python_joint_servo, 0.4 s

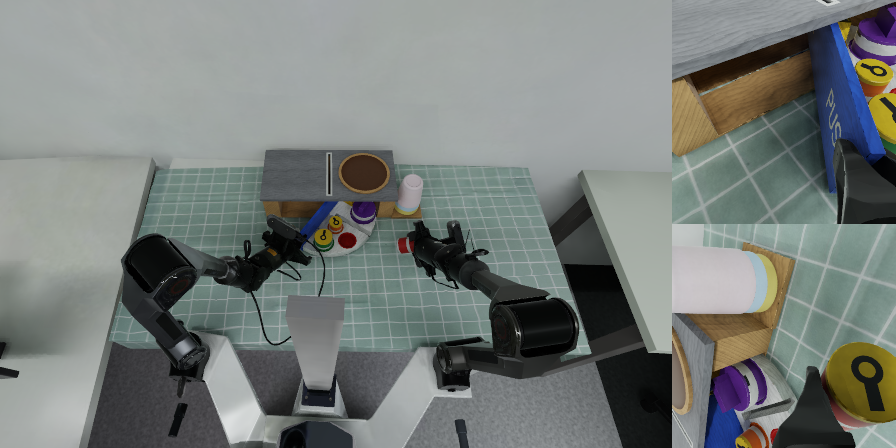R joints 11 78 -24 62 3 18, 296 -238 76, 60 16 -78, -72 -31 -62, 44. L joints -41 98 -25 -15 -38 5, 307 70 72, 72 -45 -53, -52 -85 0, 8. Camera -162 -24 914, 52 0 -85, 3 -100 2
right.servo_j([0.190, 1.362, -0.426, 1.074, 0.047, 0.306])
right.gripper.move(0.044)
left.servo_j([-0.708, 1.706, -0.437, -0.259, -0.661, 0.082])
left.gripper.move(0.008)

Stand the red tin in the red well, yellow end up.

right.servo_j([0.392, 1.382, -0.421, 0.843, -0.192, 0.348])
right.gripper.move(0.000)
left.gripper.move(0.002)
